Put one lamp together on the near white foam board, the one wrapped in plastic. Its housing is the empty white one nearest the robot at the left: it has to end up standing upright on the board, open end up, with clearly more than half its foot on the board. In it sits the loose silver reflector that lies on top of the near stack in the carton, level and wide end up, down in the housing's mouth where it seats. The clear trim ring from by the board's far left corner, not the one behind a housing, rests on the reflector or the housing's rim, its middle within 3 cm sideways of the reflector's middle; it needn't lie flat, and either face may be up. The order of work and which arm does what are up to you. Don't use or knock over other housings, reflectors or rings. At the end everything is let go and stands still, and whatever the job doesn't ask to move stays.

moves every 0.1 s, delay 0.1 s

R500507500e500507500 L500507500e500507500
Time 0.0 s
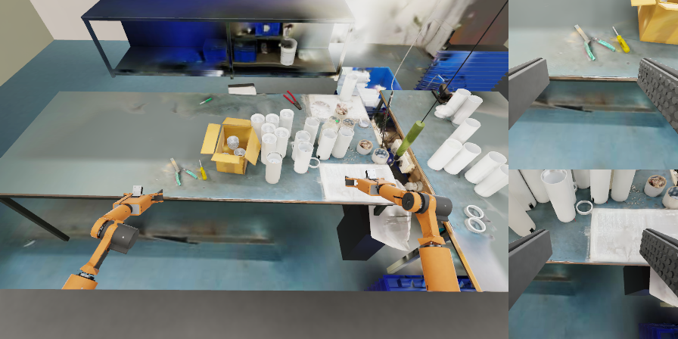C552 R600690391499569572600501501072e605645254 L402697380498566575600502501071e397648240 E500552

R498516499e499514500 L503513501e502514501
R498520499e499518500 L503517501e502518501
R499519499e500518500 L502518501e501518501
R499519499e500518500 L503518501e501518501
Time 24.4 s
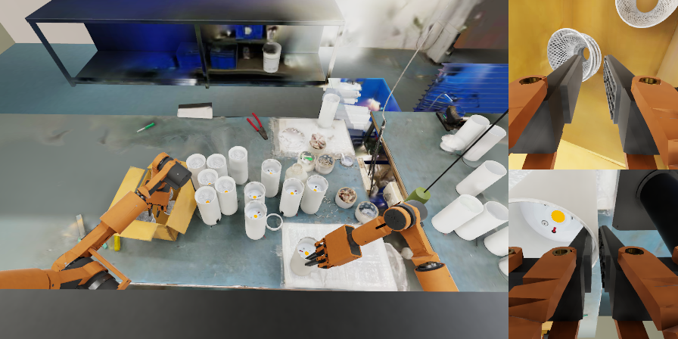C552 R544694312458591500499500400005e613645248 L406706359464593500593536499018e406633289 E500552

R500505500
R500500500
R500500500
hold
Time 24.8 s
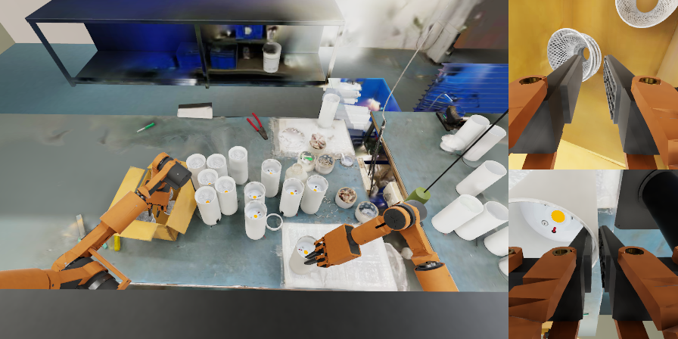C552 R543694312458591501499500400005e613645248 L406706359464593500593536499018e406633289 E500552

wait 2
R500501500500500500525 L497507500
R500501500500500500525 L494515499
R501501500500500500522 L492516499
R500500500500500500505 L493514500
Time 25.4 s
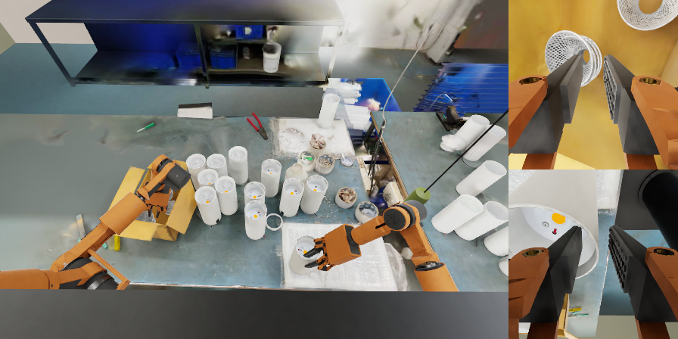C552 R543695312458591501499501400026e613645248 L404709360464593500593536499018e405633289 E500552

R502488500 L495512500
R505477500 L496510500
R514466502500501498500 L497509500
R521460504500501496500 L497509500
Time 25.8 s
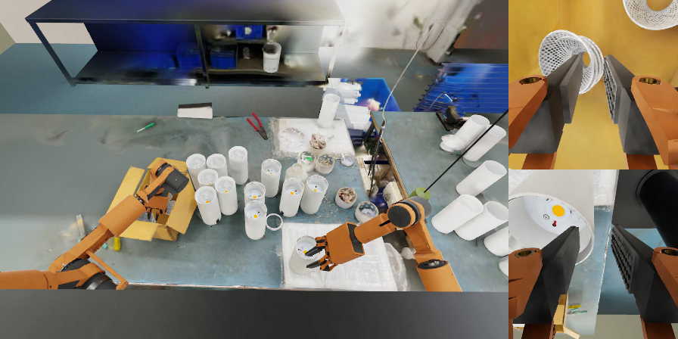C552 R545688312458591500500500400029e613645251 L402714360464593500593536499018e404633288 E500552

R538473509500500490500 L498505500500501500482
R551488513500500485500 L499502500500501500482
R552494515500500485500 L500501500500500500491
R547495513500500487500e511492518
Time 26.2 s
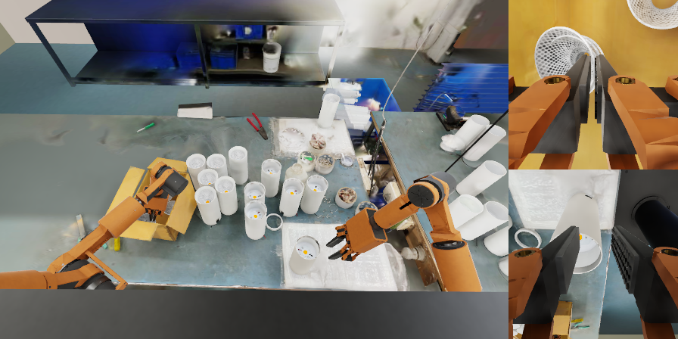C552 R561679315473596500499500400029e618641261 L401715360464593500593536499003e404633288 E500552

R535497509500500490500e506495511
R523498506500501493500
R512499503500500497500
R503500501
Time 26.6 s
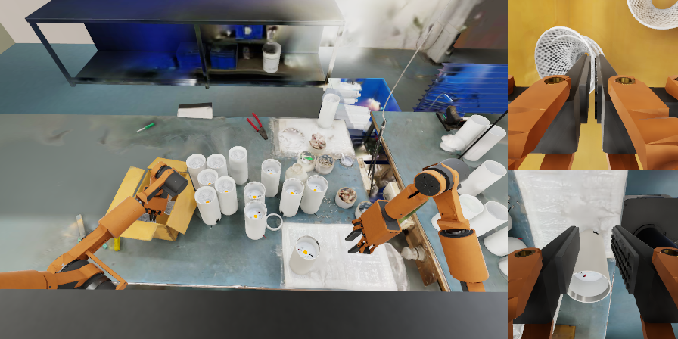C552 R574677319485599500499500400029e621639266 L401715360464593500593536499003e404633288 E500552

hold
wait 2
L500487500
L500474500
L501467501
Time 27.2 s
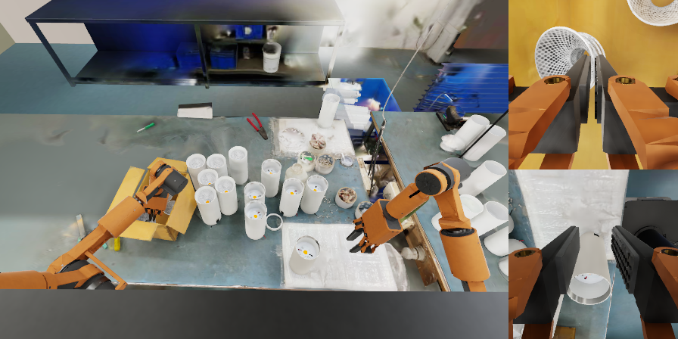C552 R575677319486599500499500400029e622638267 L402712359464593500593536499003e403633288 E500552

L501465501500501500498
L505455502500504500498
L508445503500507500498
L515441503501511499498
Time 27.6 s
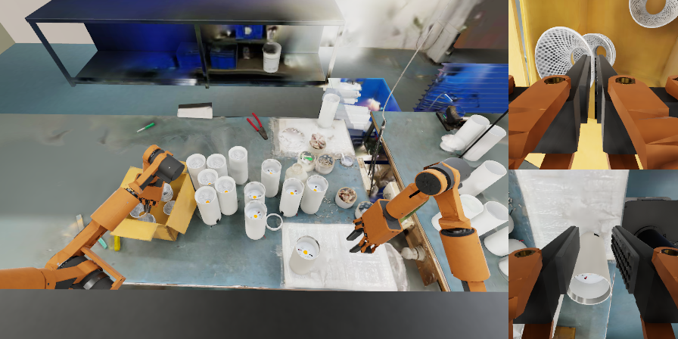C552 R575677319486599500499500400029e622638267 L403694360464593501593536496003e403632290 E500552

L521442501501514500498
L534460495501522500498
L544477491501528500498
L547493486501530500498
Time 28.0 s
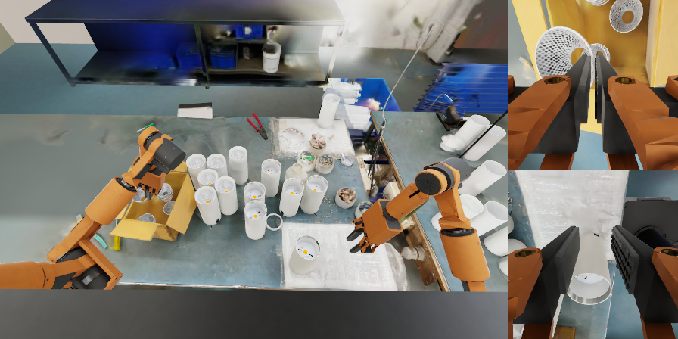C552 R575677319486599500499500400029e622638267 L414674360466593512589536471003e403630293 E500552

L548500486501530500498
L549503485501530500498
L548502485501530500498
L547502484501529500498e506509488
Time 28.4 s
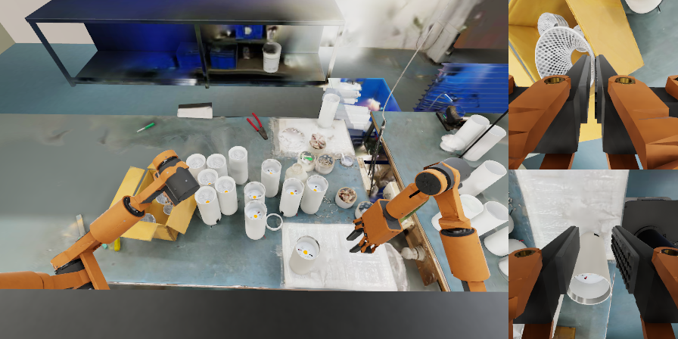C552 R575677319486599500499500400029e622638267 L435673354475593527567537435003e404633289 E500552

L548502485501529500498e510510486
L549502485501529499498
L549502485502530499498
L548502485502530500498e509508488
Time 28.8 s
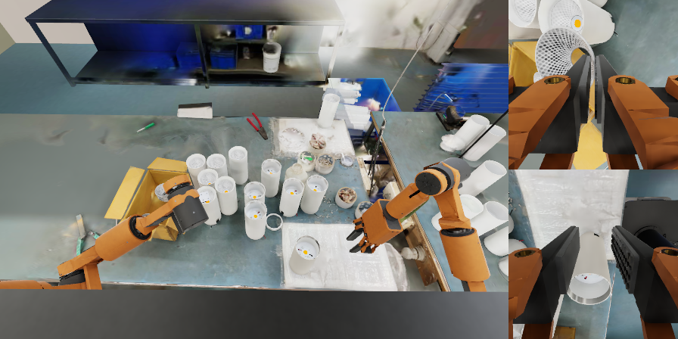C552 R575677319486599500499500400029e622638267 L456673348490592537532538413003e406636285 E500552

L547502485501530500498e515509486
L549502484501529499498
L549501484501529500498
L549501484501529500498e514503496
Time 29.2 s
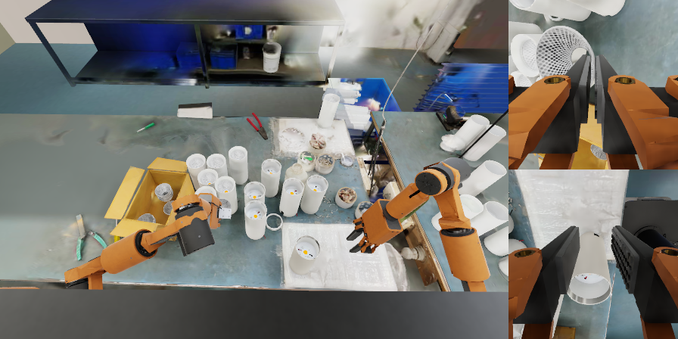C552 R575677319486599500499500400029e622638267 L476674341508592539491540409003e409637282 E500552

L548501485501529500498e517504492
L549502484501529499498
L548501485501529499498
L548501485501530500498e519498502
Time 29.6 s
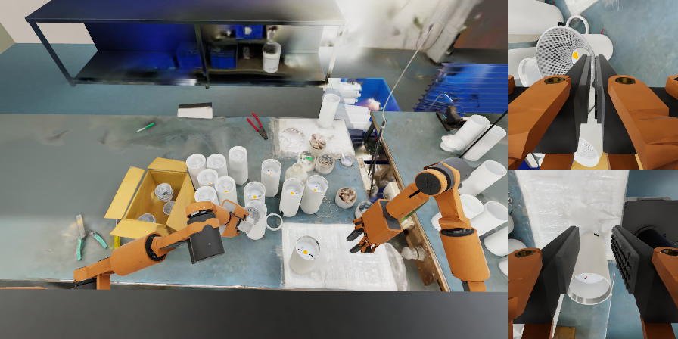C552 R575677319486599500499500400029e622638267 L496675334524591533452541422003e414637283 E500552

L549501484501530500498e524498500
L549501484500529499498
L548501484501529499498
L545500486501527500498e527492505
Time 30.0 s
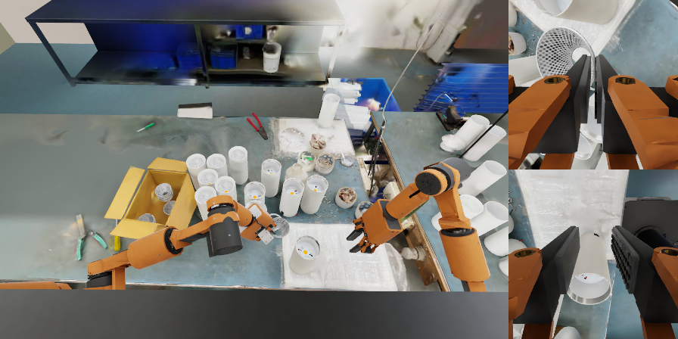C552 R575677319486599500499500400029e622638267 L517676327537591521423542452003e422635286 E500552

L543500486501525500498e533493500
L534499489500518499498
L523500492500513499498
L511500497500507500498e512499497
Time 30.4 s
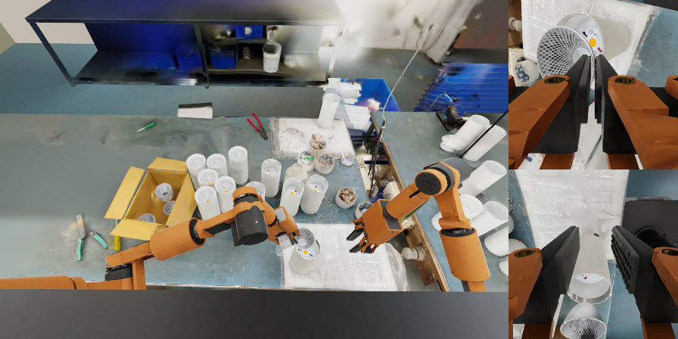C552 R575677319486599500499500400029e622638267 L532676322542590509412543481003e432631288 E500552

L503500499e508503493
hold
hold
hold
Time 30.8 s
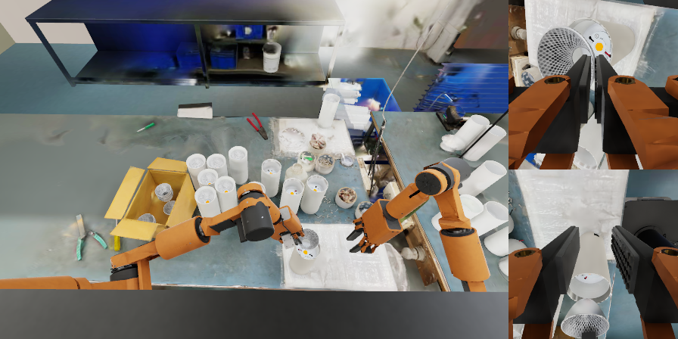C552 R575677319486599500499500400029e622638267 L535676322542590507411543484003e434631287 E500552

L504510499
L508520498
L505521498e506510481
L502518499e506511480
L502517499
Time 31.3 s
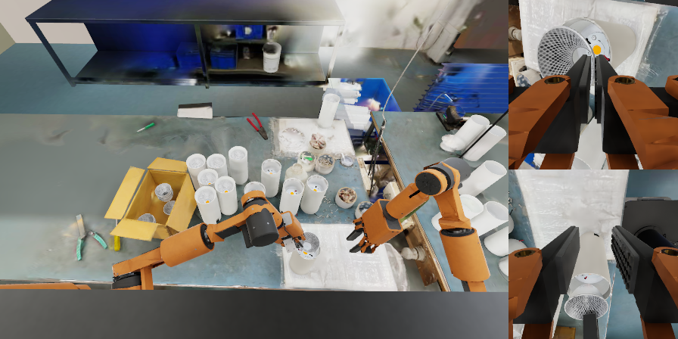C552 R575677319486599500499500400029e622638267 L536683321542590507411543485003e436633283 E500552

L501516500
L500508500500499499520
L499502499500499500520e504505489
L499499499500500500517e507504489
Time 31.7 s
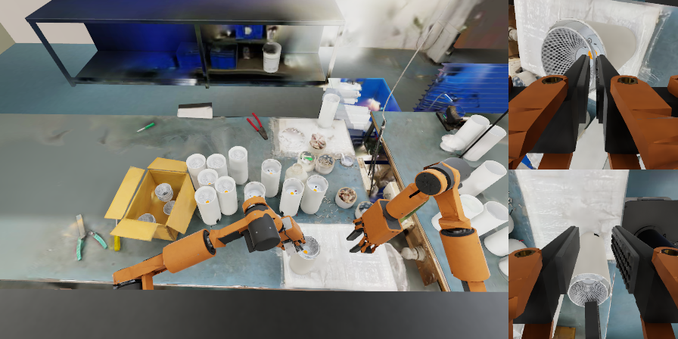C552 R575677319486599500499500400029e622638267 L537687321543590507411543484011e436634280 E500552

L500499499500500500505
hold
hold
hold
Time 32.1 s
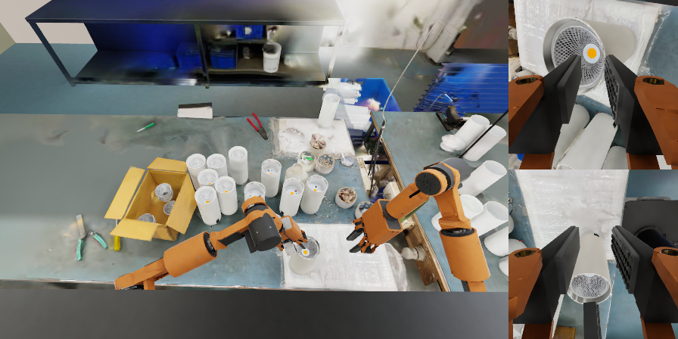C552 R575677319486599500499500400029e622638267 L537687321542590507411543484020e438635278 E500552

hold
L495486500
L490472500
L470475508
L452483515
R490501508 L440493519
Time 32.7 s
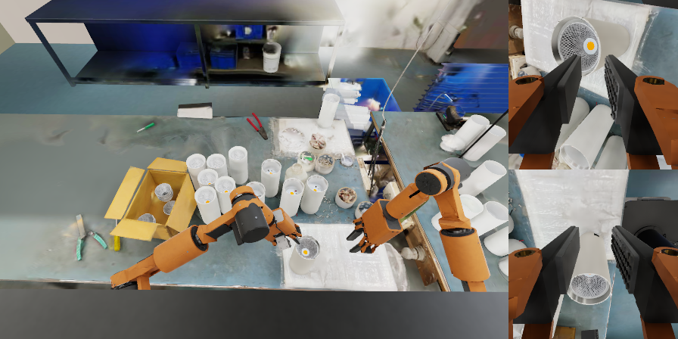C552 R575677319486599500499500400029e621638267 L528677323543590507411544484020e433635280 E500552

R479502516500501500500 L438498519
R465502526501502501500 L436500520
R457503532501502502500 L436500521
R453503536500502502500 L439500520
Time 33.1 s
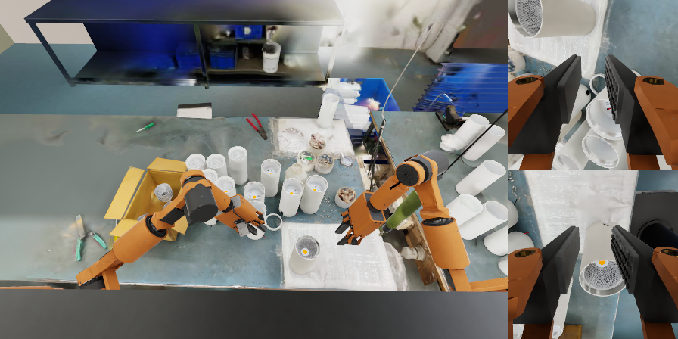C552 R565678327485599500497500400029e614638274 L502676331543590507411543484020e414637282 E500552

R451503537500502502500 L443499518
R450503537501502502500 L457499513
R450503536501502502500e456489523 L470500509
R452507536500502502500e457488520 L486500504
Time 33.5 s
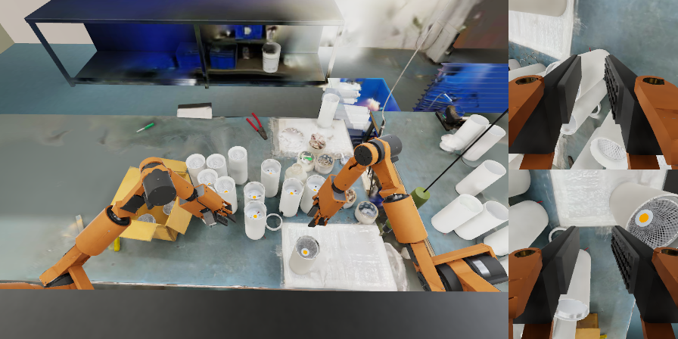C552 R545680342482598501494500400029e598634285 L481675338542590508411543483020e399636283 E500552

R452512535500502502500 L496500502
R463529526
R473546518501501501500
R486556507
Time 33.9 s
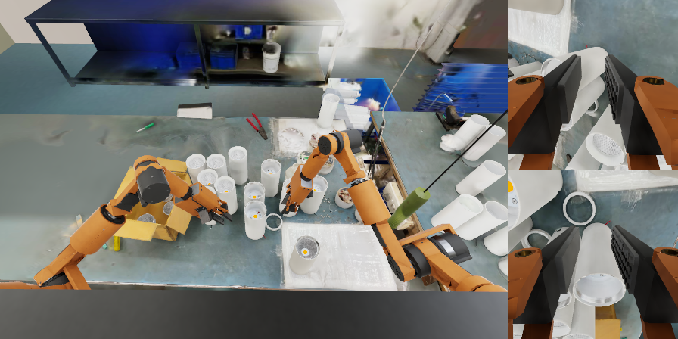C552 R527689356479598503491501400029e584630291 L479675339542590508411543483020e397636283 E500552

R496559501 Le495498503
R499556499 Le495498503
R499551499
R499539499
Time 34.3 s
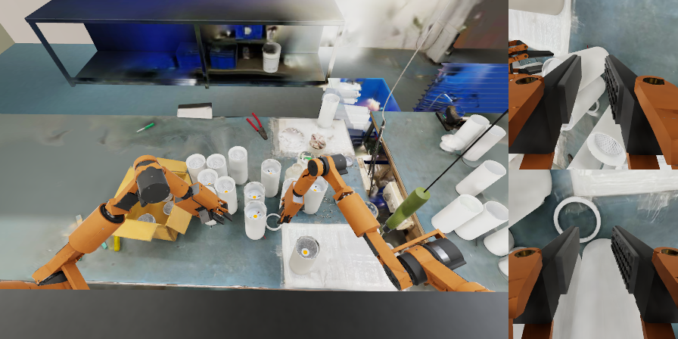C552 R526713357480598503490501400029e581632288 L479675339543590508411543484020e396635284 E500552

R499527499
R499513500
R500503500
hold
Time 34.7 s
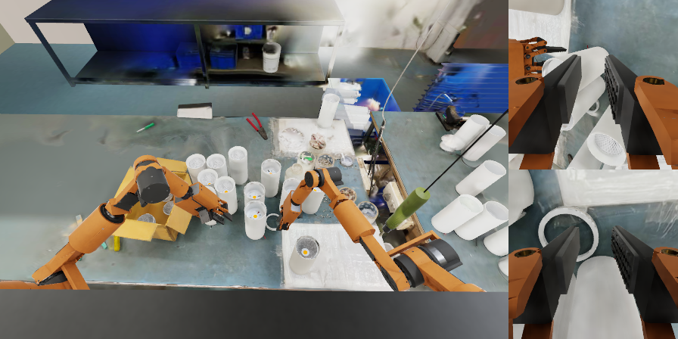C552 R526723356480598503490501400029e580632287 L479675339543590508411543484020e396635284 E500552

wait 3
R494507499499500500495
R490514498499500500495
R489515499
R490514499
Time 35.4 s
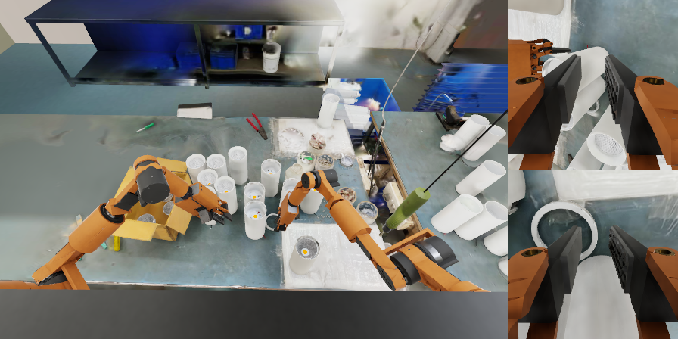C552 R523726356480598502490500400024e577631288 L479675339543590508411543484020e396635284 E500552

R493512499
R496510500
R498510500
R499510500
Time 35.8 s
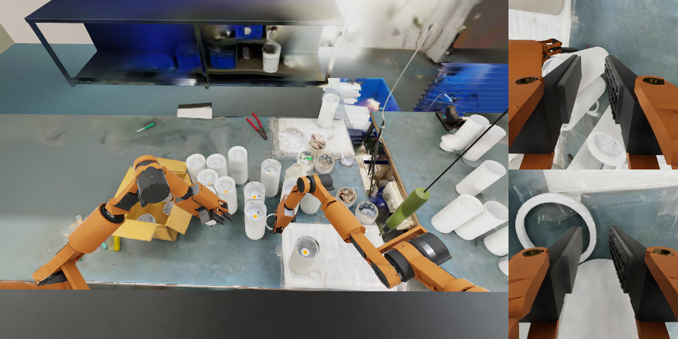C552 R521731356480598502490500400024e574630289 L479675339543590508411543484020e396635284 E500552

R499505500500500501476
R499501500500500501476
R500501500500500500486
R500501500500500500495
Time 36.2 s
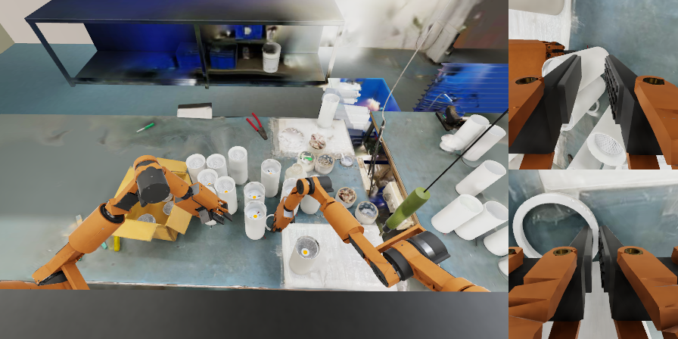C552 R520733356479598502491500400005e574629289 L479675339543590508411543484020e396635284 E500552

R500500500500500500495
R500500500500500500495
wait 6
R506492497
R512483494
R518473491
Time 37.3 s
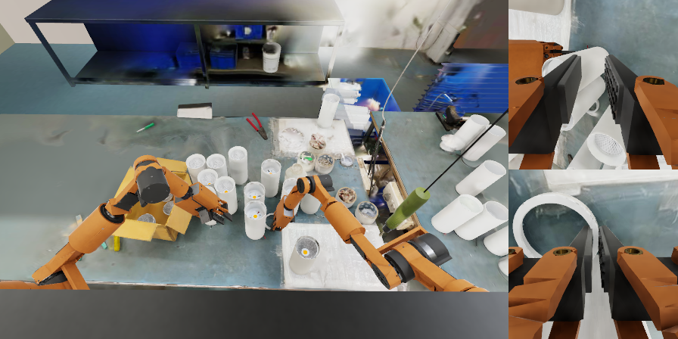C552 R520729356479598502491500400005e576631288 L479675339543590508411543484020e396635284 E500552

R521466489
R514453494
R506444498
R502440500
